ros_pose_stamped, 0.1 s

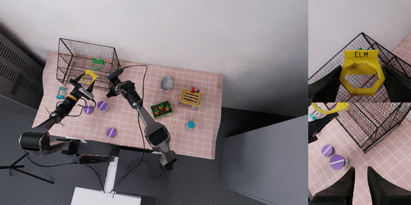R 338 60 240, 23 47 -85, 76 -64 -15, 20. L 382 225 238, 94 -32 -11, -31 -73 -61, 64. Camera -6 -209 1212, 29 4 -96, 14 -99 1
right_pose: {position: {x: 0.3380, y: 0.0603, z: 0.2399}, orientation: {x: -0.880, y: -0.389, z: -0.209, w: 0.175}}
right_gripper: {position: 0.0202}
left_pose: {position: {x: 0.3820, y: 0.2253, z: 0.2379}, orientation: {x: -0.655, y: 0.353, z: -0.659, w: 0.112}}
left_gripper: {position: 0.0637}

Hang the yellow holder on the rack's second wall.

left_pose: {position: {x: 0.3971, y: 0.2552, z: 0.2448}, orientation: {x: -0.694, y: 0.262, z: -0.667, w: 0.074}}
left_gripper: {position: 0.0225}
